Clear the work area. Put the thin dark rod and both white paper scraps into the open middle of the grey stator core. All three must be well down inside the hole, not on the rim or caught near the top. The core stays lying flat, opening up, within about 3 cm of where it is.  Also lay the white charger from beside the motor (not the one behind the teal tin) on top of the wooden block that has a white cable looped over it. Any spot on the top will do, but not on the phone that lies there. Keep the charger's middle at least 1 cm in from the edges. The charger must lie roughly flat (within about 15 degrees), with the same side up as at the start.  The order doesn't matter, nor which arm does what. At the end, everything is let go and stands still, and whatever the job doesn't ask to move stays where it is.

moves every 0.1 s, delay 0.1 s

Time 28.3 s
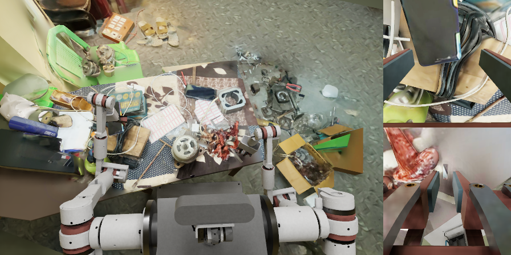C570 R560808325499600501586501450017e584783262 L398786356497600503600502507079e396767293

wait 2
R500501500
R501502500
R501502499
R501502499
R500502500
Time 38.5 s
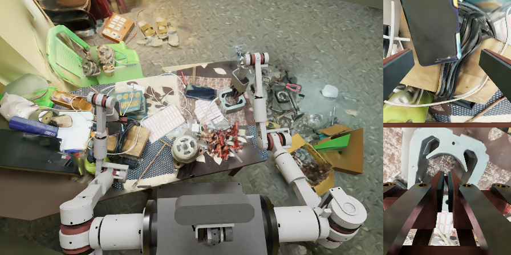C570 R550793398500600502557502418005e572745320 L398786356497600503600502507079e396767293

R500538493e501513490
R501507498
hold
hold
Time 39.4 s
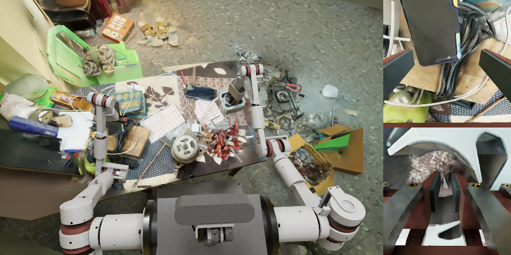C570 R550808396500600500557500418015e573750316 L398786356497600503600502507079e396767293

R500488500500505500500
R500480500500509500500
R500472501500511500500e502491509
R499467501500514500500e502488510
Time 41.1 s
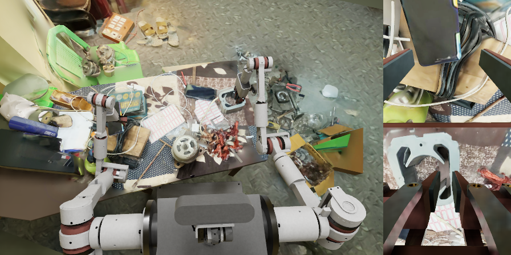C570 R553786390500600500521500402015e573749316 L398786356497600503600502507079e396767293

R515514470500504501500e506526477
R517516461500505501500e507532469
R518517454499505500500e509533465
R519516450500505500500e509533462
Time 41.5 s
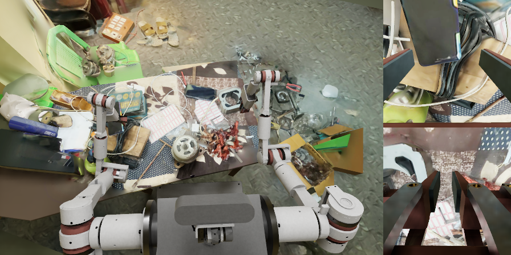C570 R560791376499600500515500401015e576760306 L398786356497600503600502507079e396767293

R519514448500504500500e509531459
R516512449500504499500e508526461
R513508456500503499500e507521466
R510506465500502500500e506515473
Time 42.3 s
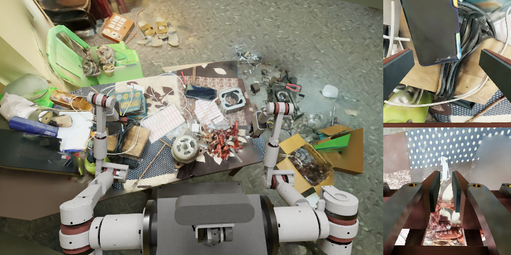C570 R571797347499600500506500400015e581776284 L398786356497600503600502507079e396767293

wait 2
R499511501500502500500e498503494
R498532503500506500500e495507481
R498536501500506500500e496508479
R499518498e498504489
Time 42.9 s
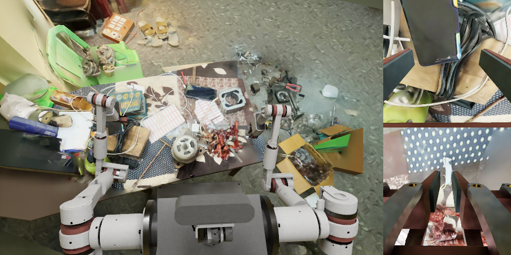C570 R571807348500600500500500400015e581777280 L398786356497600503600502507079e396767293

R500504498
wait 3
R500501500
hold
R500502500
R500502500
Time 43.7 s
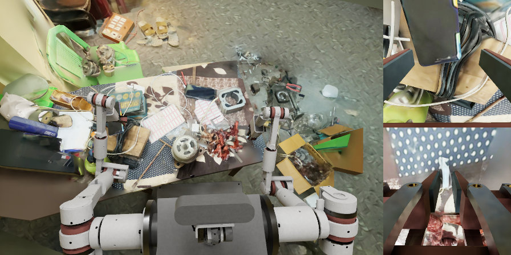C570 R571809348499600500500500400015e581778278 L398786356497600503600502507079e396767293

R500502500
R500502500499500499500e507501502
R500502500e508501502
R501502501
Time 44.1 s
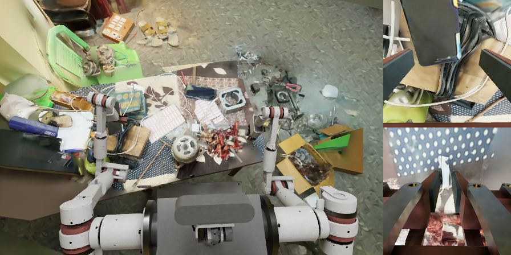C570 R570809348500600500500500400015e581778278 L398786356497600503600502507079e396767293

R501502500
R500502500
R500503500
R500503500
R500500500
hold
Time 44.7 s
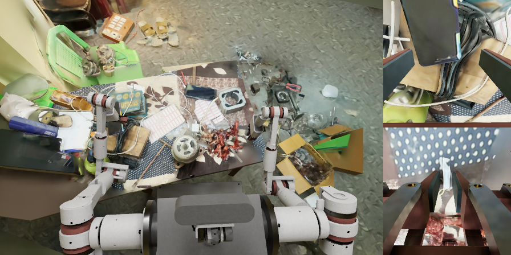C570 R571810348500600500500500400016e582779278 L398786356497600503600502507079e396767293

hold
R500499500
R500498500
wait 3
R500501500
R500502500
R501501500500500500491
R500501500500500500491
R500501500500500500495
hold
hold
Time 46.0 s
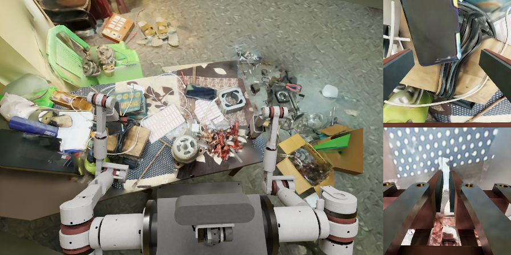C570 R571810348500600499500499400007e582779278 L398786356497600503600502507079e396767293

hold
R500499500500500508500
R501498500501500516500
R503499500501501518500
R502500499501501518500
R502491500500498508500
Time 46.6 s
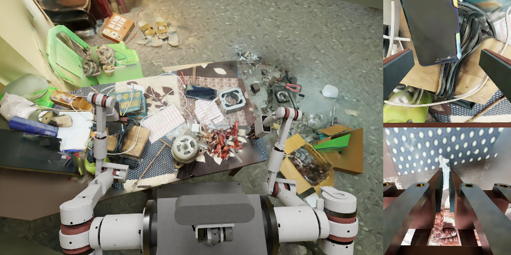C570 R570809348477597500500500400007e584779277 L398786356497600503600502507079e396767293

R501481501500496500500
R495474515502494497500
R491471526502492495500
R487470535502490495500
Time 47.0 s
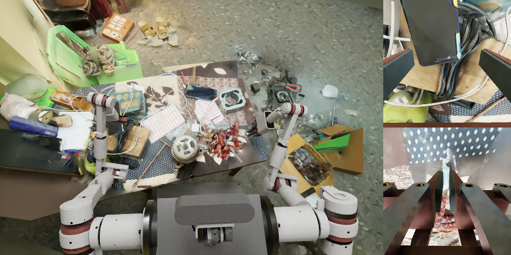C570 R569799353477597499509501400007e584774287 L398786356497600503600502507079e396767293

R484470541502490495500
R483470543501490495500
R483471543502489495500
R483470543502489494500
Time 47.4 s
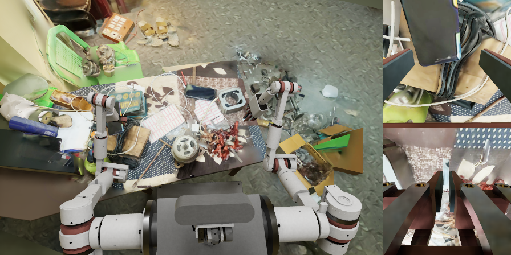C570 R562789368484599498523501403007e582764303 L398786356497600503600502507079e396767293

R483470542502490494500
R483470542502490495500
R484470542501490495500
R485472540501490495500
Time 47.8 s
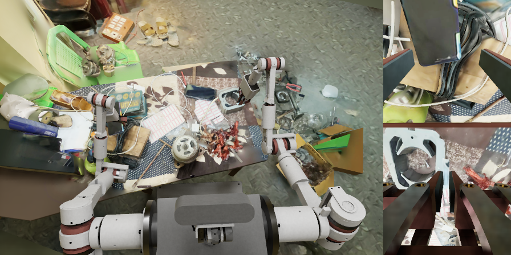C570 R554777386493600498538501407007e578748319 L398786356497600503600502507079e396767293

R485473537502491495500
R488479528501493496500
R491485519500495498500
R496492510
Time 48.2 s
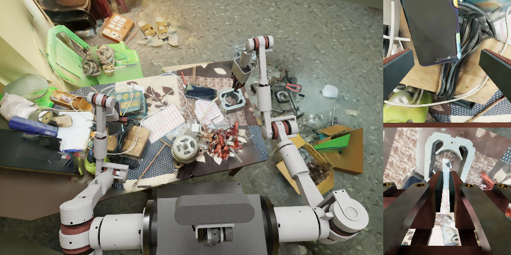C570 R548767400499600499550500413007e574731330 L398786356497600503600502507079e396767293

R499497503
hold
hold
hold
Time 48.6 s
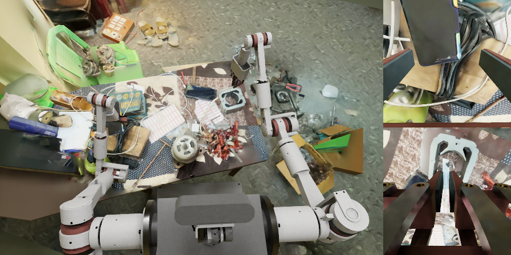C570 R547766401499600500550500413007e574730330 L398786356497600503600502507079e396767293

R500513501e500507497
R500543504e501520490
R500575504e503532483
R500590498e503537479
R501584492e503534478
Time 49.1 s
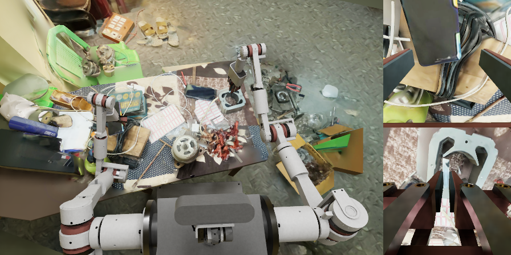C570 R547788403499600501550501413007e574737326 L398786356497600503600502507079e396767293

R501558492e502523485
R501523495e501509494
R500504498
hold
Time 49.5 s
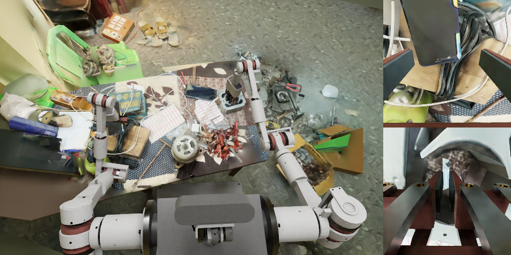C570 R547808401499600500550500413007e575745321 L398786356497600503600502507079e396767293

hold
hold
R500500500500500500510
R500499500500500500510
R500498500500500500507
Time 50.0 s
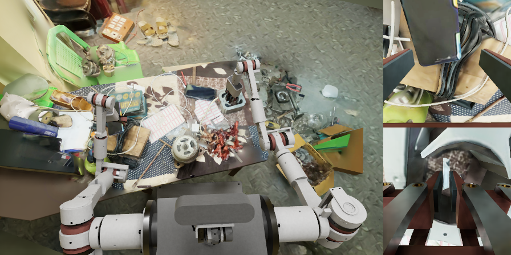C570 R547808401499600500550500413012e575745321 L398786356497600503600502507079e396767293

R500496501
R500485501
R500474500
R498461499
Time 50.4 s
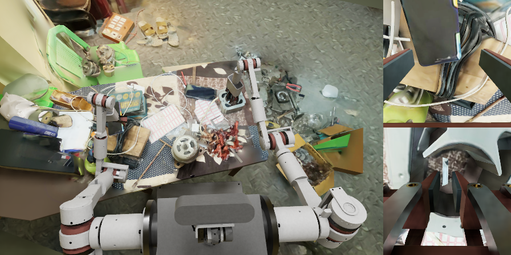C570 R547803401500600499550499413016e575744322 L398786356497600503600502507079e396767293

R497451498
R491463493501499500500
R485478486
R490491490
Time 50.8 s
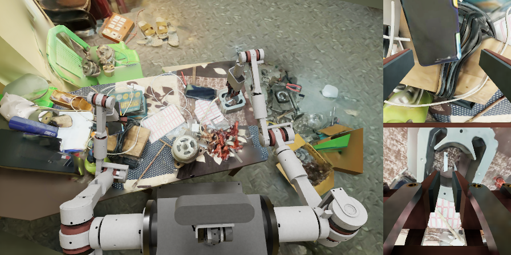C570 R545787398499600500551500414016e574741324 L398786356497600503600502507079e396767293

R497498498
hold
hold
R490507488e494510491
R467519460500500499500e480529471
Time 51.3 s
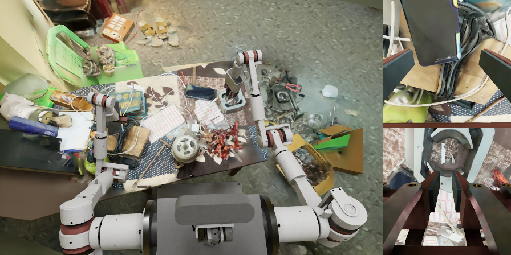C570 R542786395499600500551500414016e571743321 L398786356497600503600502507079e396767293

R450525438e471539456
R458520446500500501500e476531461
R480510475e489513482
R496502495
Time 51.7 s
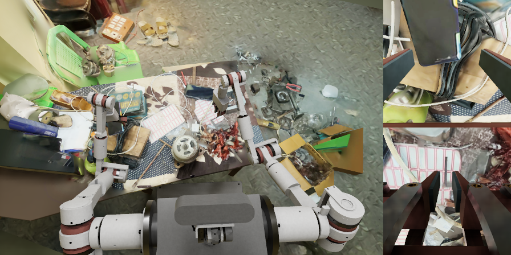C570 R527793375500600500551500414016e563754308 L398786356497600503600502507079e396767293

hold
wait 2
R499515502e501503497
R499542503500502500500e503511489
R501547500e503513487
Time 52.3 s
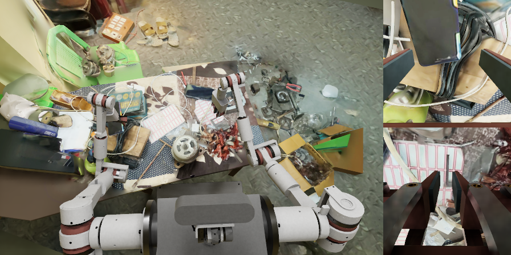C570 R527801376499600501549502413016e563756306 L398786356497600503600502507079e396767293

R501523498e501506494
R500504499
hold
hold
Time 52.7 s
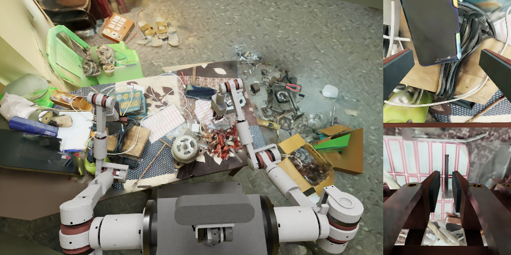C570 R527808375499600500549500413016e565759303 L398786356497600503600502507079e396767293

hold
R500501500
R500502500
R500502500
R500503500e510500506
R500503500e512500507
R503502501
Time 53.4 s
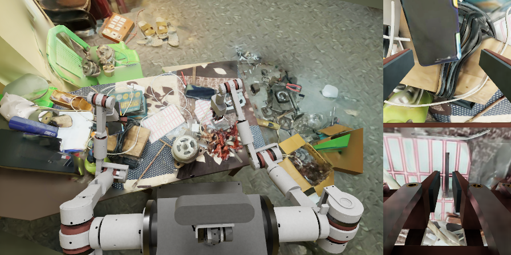C570 R526808375499600500549501413016e566759304 L398786356497600503600502507079e396767293

R501502500
R500503500
R500503500e508499505
R501503500e509499506
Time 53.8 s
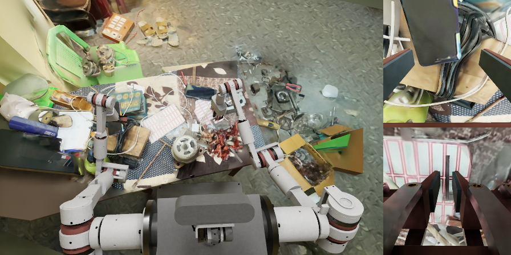C570 R526809375499600500549501413016e568759305 L398786356497600503600502507079e396767293

R503502501
R500502500
R500500500
R500500500
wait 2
R500500500500500500490
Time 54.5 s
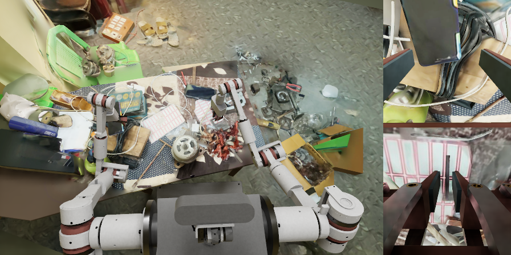C570 R526809375499600500549501413016e570759306 L398786356497600503600502507079e396767293

R500500500500500500490
R500501500500500500494
hold
R501490500e508497507
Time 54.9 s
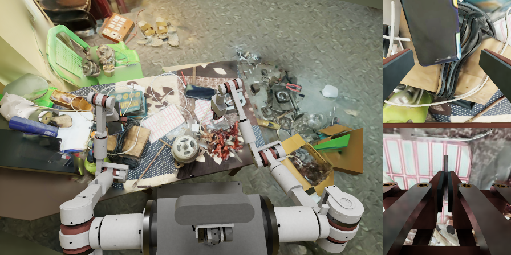C570 R526809376499600500549501413005e570759307 L398786356497600503600502507079e396767293

R500479500e508493511
R502470502
R502463503
R512464514
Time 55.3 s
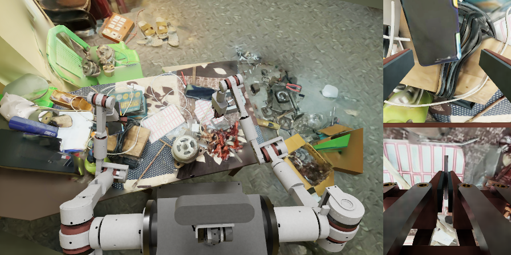C570 R527800375500600500549500413004e572756310 L398786356497600503600502507079e396767293

R523467523
R531468529
R534470533
R534471532
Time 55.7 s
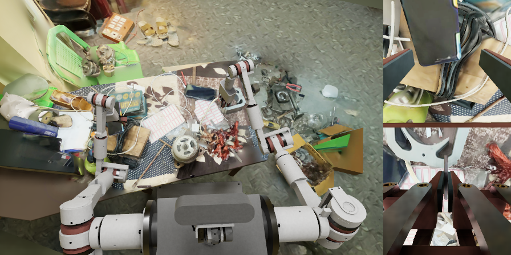C570 R537786386500600500549501413004e576747320 L398786356497600503600502507079e396767293

R532472530
R525478523
R518484517
R509492509
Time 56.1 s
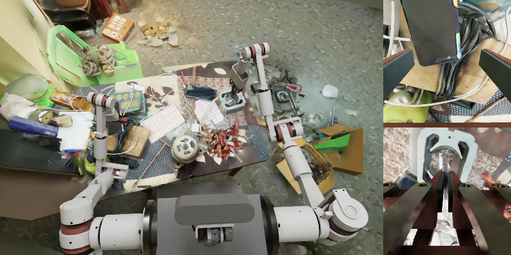C570 R549775398500600500549500413004e582737328 L398786356497600503600502507079e396767293

R502497503
hold
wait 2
R499521502e500508495
R499566503e501526484
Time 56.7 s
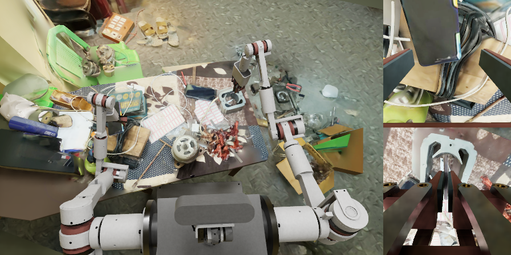C570 R550776399499600501549501413004e583737328 L398786356497600503600502507079e396767293

R500598498e502538475
R501581493e501530479
R501537493e500513490
R500506498
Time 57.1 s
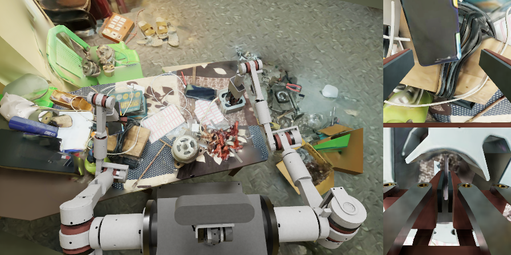C570 R549808398499600500549500413004e583748321 L398786356497600503600502507079e396767293

hold
hold
hold
R501500500500500500513
R500500500500500500513
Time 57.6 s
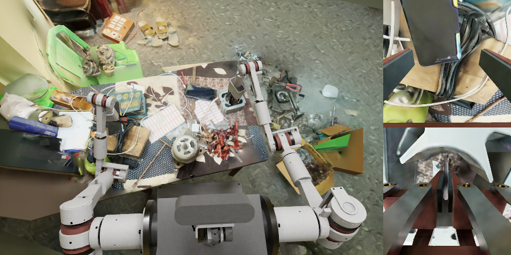C570 R549808398499600500549500413006e583749321 L398786356497600503600502507079e396767293

R500498500500500500509
R500496500
R500488500
R500479500
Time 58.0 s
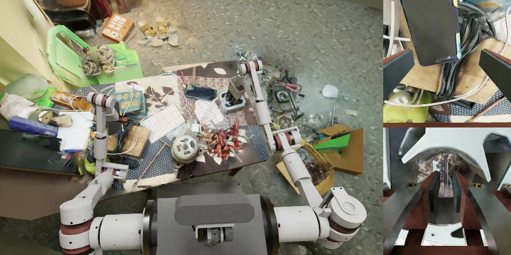C570 R550806398499600500549500413016e583748321 L398786356497600503600502507079e396767293

R500466501
R500457501
R506456495500500500539
R511458488500500500539e500496503
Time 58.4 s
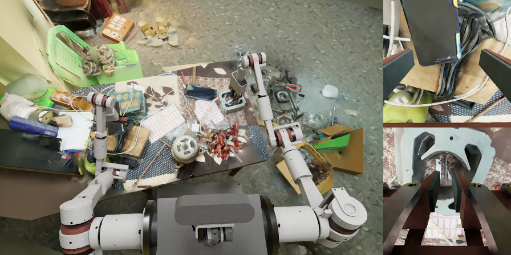C570 R551789397500600499549499413028e583744324 L398786356497600503600502507079e396767293

R511468489501500500540e499499500
R508478491501500500531
R504489496500500500519
R501498500500500500508
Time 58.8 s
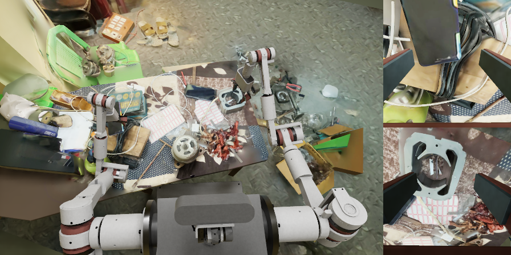C570 R554778393500600500549500413076e583743325 L398786356497600503600502507079e396767293

hold
hold
hold
L511493499498508499473
L522487499497515498473
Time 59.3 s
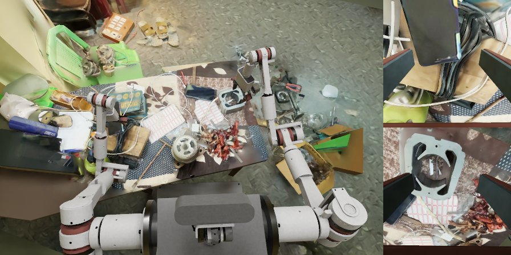C570 R554778393500600500549500413077e584743325 L399786356498600502600502505075e397766294

L530481501498510499482
L536477500
L523486501
L506496501
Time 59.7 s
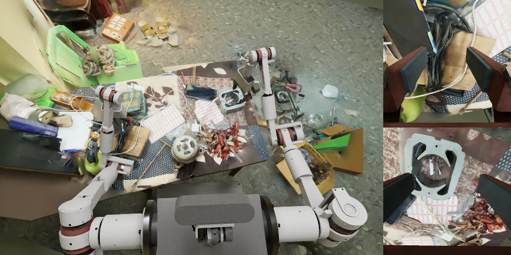C570 R554778393500600500549500413077e584743325 L411778356500600500600500493051e402763300

hold
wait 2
L511504503e505500500
L542515509499500499500e519500502
L579526513497501499500e536499503
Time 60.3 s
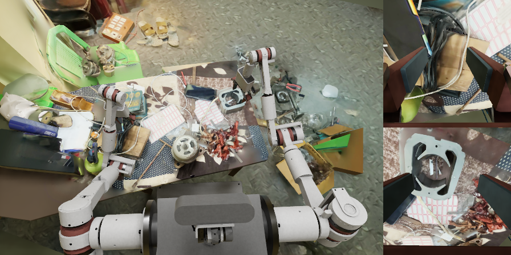C570 R554778393500600500549500413077e584743325 L416779358500600500600500494051e406762302

L608533509497501500500e550497503
L624534501e557494501
L626530491e558491499
L615523483501502501500e554489498
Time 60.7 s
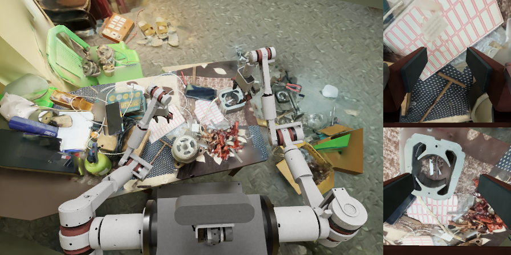C570 R554778393500600500549500413077e584743325 L463793363500600497600499494051e426761303

L588515483503502501500e542489497
L553508487e526493497
L520502495e510497499
L503500499
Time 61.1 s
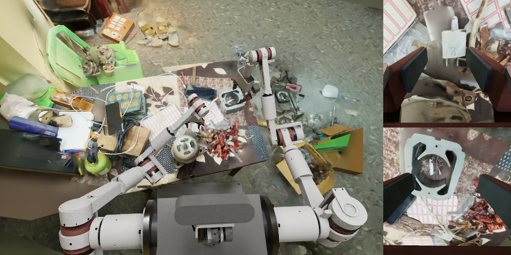C570 R554778393500600500549500413077e584743325 L496799358500600500600500492051e442757303

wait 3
L500501501
L499502501
L499502501500499500500e485496511
L499502501e481494514
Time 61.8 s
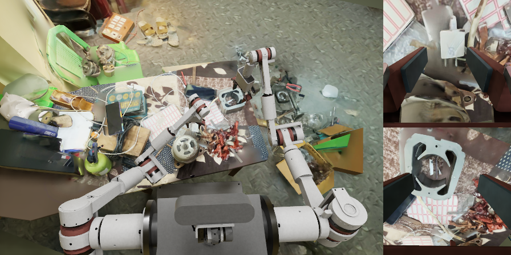C570 R554778393500600500549500413077e584743325 L496799358500600500600500492051e441757303

L496501503
L498501502
L499502502500499500500e488495509
L499502502e485494511
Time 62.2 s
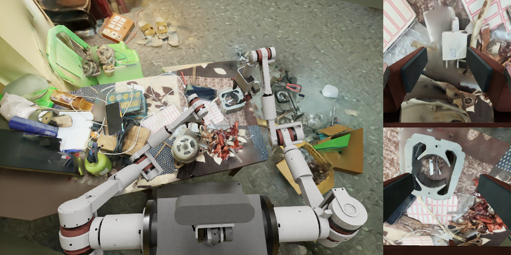C570 R554778393500600500549500413077e584743325 L496800359500600500600500493051e437755307

L497500503
L499501501
L499502501
L499502501e490496507
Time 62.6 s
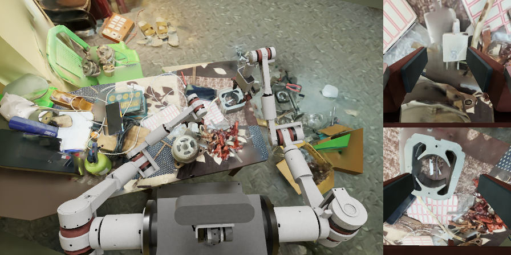C570 R554778393500600500549500413077e584743325 L495800360500600500600500494051e433754309

L499502501e489495508
L497502503
L498502502
L499502501
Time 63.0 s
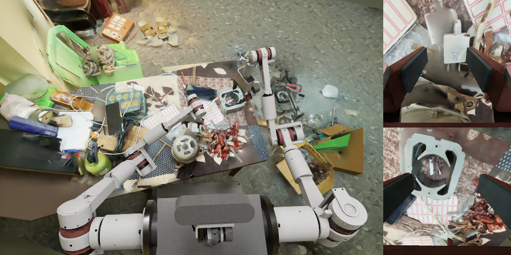C570 R554778393500600500549500413077e584743325 L495801360500600500600500494051e431753311

L499502501
hold
L500502501e494497504
L500502501e494497504
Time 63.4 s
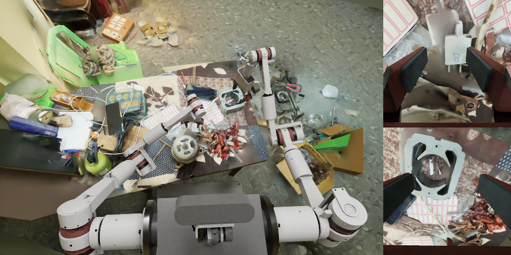C570 R554778393500600500549500413077e584743325 L494802360500600500600500494051e430753311

L498502501
L499502501
L499502501
L500502501
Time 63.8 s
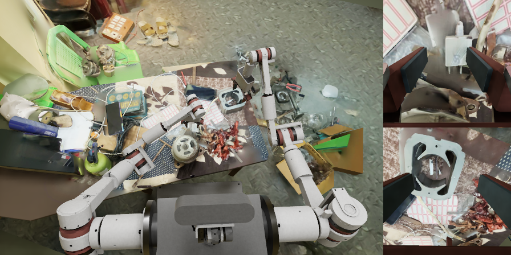C570 R554778393500600500549500413077e584743325 L494803361500600500600500494051e429752312

L500503500
L499502500
L499502500
L500503500
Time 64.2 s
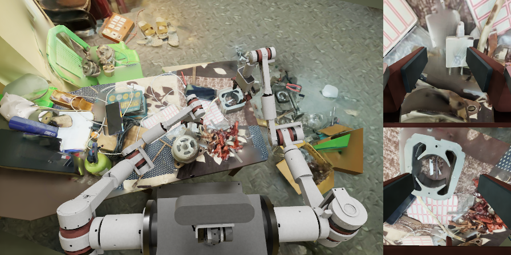C570 R554778393500600500549500413077e584743325 L494803361500600500600500494051e429752312

L500503500
L500502500
L500502501
L500502501
